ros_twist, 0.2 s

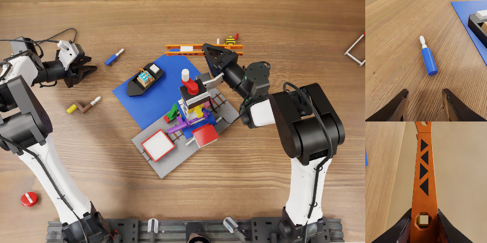R 488 -41 131, 76 65 -3, -3 8 100, 22. L 501 318 34, 45 -74 -50, -85 -52 1, 32. Camera 29 21 890, 31 1 -95, -1 -100 -1

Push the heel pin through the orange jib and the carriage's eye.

right_twist: {linear: {x: 0.000, y: 0.000, z: 0.000}, angular: {x: 0.00, y: 0.00, z: 0.00}}
right_gripper: {position: 0.000}
left_twist: {linear: {x: 0.001, y: -0.017, z: -0.009}, angular: {x: -0.01, y: -0.01, z: 0.22}}
left_gripper: {position: 0.032}
